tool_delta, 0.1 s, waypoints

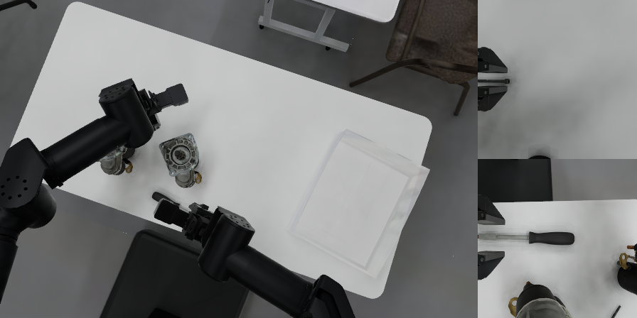R -137 1076 -48, -33 93 17, 44 -1 90, 32. L -254 1105 224, 1 100 1, 38 1 -92, 17. Camera 1156, 0 99 10, 100 0 0

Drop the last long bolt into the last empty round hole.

R500500500500500500499 L500503530500499500501
